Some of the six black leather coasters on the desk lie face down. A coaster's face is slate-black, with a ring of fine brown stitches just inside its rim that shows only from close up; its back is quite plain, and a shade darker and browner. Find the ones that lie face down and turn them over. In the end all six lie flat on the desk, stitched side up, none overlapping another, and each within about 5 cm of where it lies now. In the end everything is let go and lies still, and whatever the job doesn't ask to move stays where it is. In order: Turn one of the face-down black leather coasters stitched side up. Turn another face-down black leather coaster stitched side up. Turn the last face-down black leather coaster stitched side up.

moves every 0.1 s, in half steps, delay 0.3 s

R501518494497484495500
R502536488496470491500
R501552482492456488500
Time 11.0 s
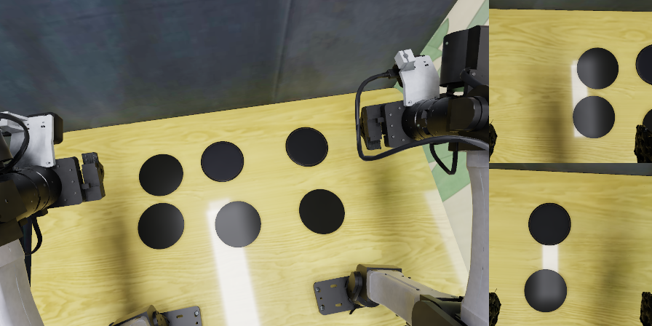C570 R562636313489589543598503521094 L430634290493588546599500514094

R500552480496450487500
R498546479500444488500
R496546477502442488500
R498546477504442489500
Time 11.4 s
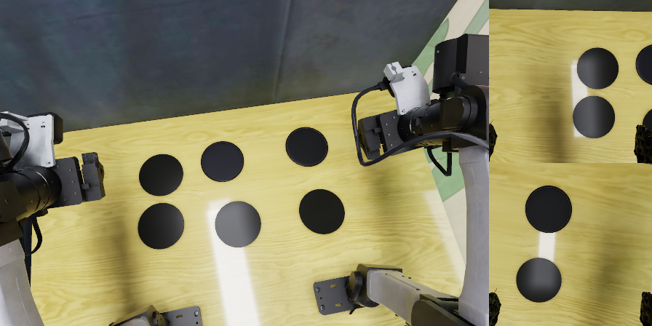C570 R563644311488593535595501532094 L430634290493588546599500514094

R496550477502442488500
R498550477502440490492
R498552477502440490492
R499554475502442490491
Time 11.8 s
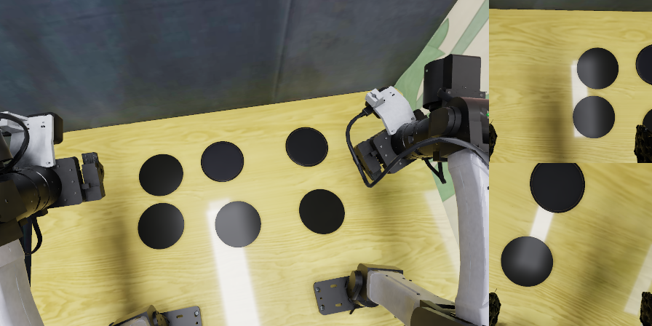C570 R563654307486595527584497555094 L430634290493588546599500514094

R497554473502442490495
R499552475500442490493
R500552476500442488495
R502554476500442488493
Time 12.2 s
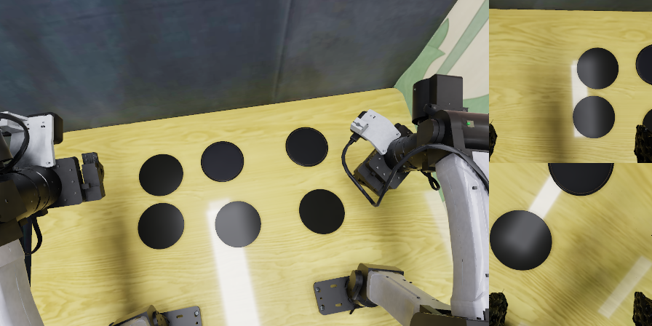C570 R564664303484597519566496575084 L430634290493588546599500514094

R503554474499442486495
R506552477499442484494
R508550479499442482500
R506550479497440481500
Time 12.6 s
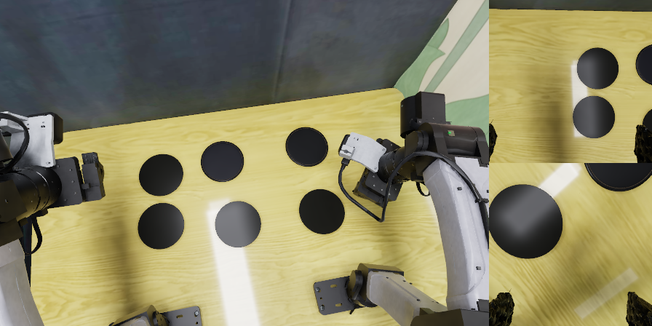C570 R564674299484598511544497590075 L430634290493588546599500514094

R504548478495440483500
R506546481495440483500
R505546483493442482500
R505548485491442482500
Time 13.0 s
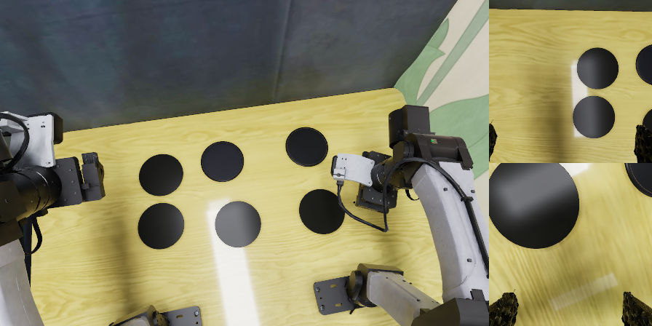C570 R564683296488599506519496598071 L430634290493588546599500514094

R507548487489444482500
R506550489490460486500
R506550491494474491500
R504546491495486493500
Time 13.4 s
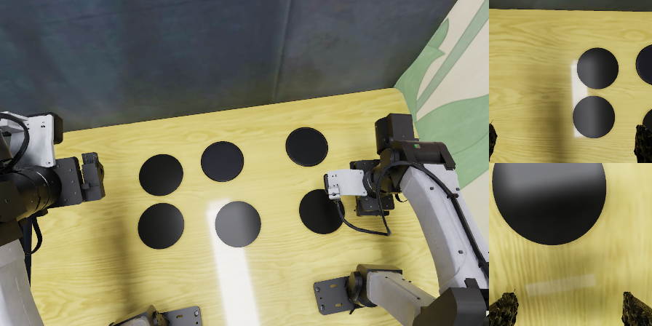C570 R564690294493600502492498600071 L430634290493588546599500514094

R503540493497490495500
R501526494497492495500
R501522492497494495500
R502520490496494497500
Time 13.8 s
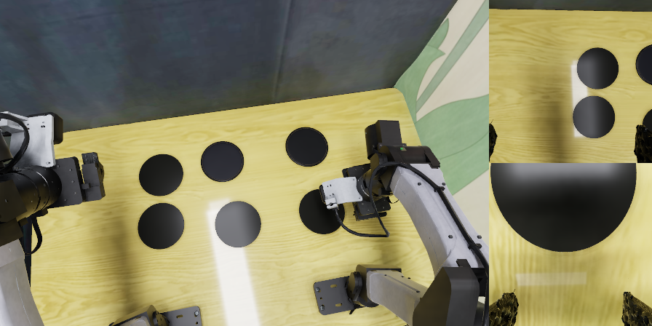C570 R565697293497600499481500598071 L430634290493588546599500514094

R501524486494494497500
R501524486493494497500
R501524486493496497500
R501522486493496497500
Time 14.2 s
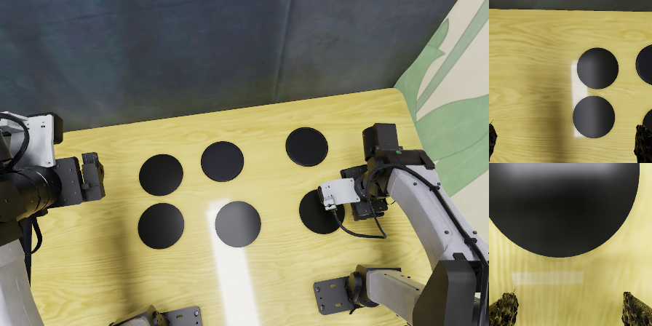C570 R565700294497600501480498598071 L430634290493588546599500514094

R501516486494496497500
R501512486494496497500
R501508486493496497500
R501506484493496497500
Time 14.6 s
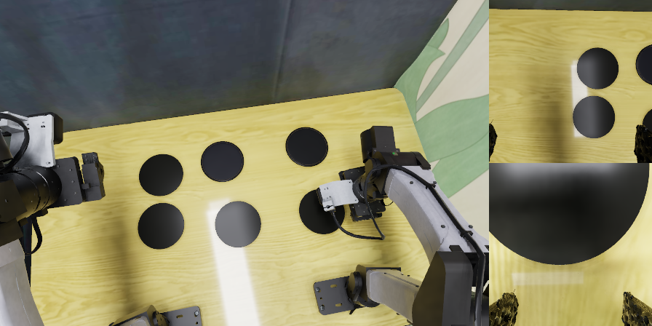C570 R565703294497600501480499598071 L430634290493588546599500514094

R501506482493496497500
R501504482493496497500
R501504482492496499500
R501502486494496499500
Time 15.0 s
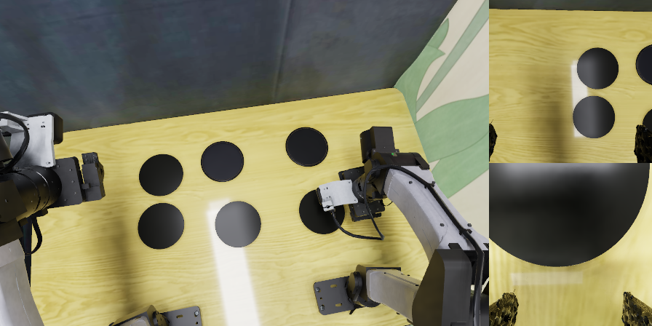C570 R565704295497600501480498598071 L430634290493588546599500514094

R501502486494498499500
R501502486494498499500
R500502488
R500500490
